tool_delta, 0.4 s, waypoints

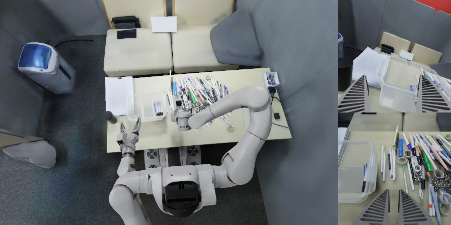R 40 1105 379, -8 90 43, 99 3 13, 23. L -255 1065 307, -8 37 93, 93 -31 21, 119. Camera 1272, -1 95 32, 100 1 0

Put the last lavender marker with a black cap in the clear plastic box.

R455625584491525508501
